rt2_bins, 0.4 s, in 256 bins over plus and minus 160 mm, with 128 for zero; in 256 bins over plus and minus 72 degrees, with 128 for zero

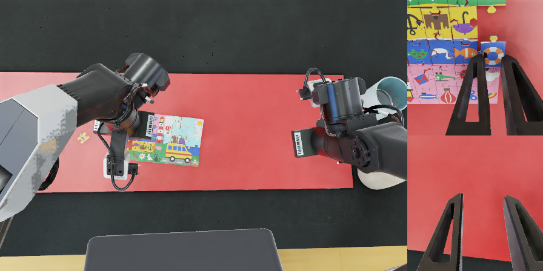R 293 -275 83, 25 3 -97, 15 -99 1, 30. L 325 71 22, 0 -1 -100, 14 99 -1, 13. Camera 150 -3 852, 19 -9 -98, -4 -100 8

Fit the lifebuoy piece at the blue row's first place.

0 128 128 128 128 128 128 176 128 129 133 128 128 128 226
